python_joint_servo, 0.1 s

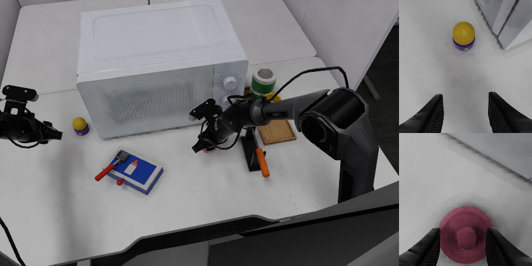R joints 29 112 -63 -6 19 5, 378 -95 36, 36 20 -91, 49 -87 0, 41. L joints 12 99 -65 -30 40 59, 407 337 149, 48 -21 -85, -40 -92 0, 40. Camera -142 37 796, 58 -12 -80, -19 -98 0
right.servo_j([0.506, 1.954, -1.099, -0.110, 0.338, 0.092])
right.gripper.move(0.041)
left.servo_j([0.212, 1.727, -1.132, -0.523, 0.691, 1.021])
left.gripper.move(0.040)

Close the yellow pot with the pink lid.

right.servo_j([0.500, 1.967, -1.108, -0.110, 0.328, 0.092])
right.gripper.move(0.040)
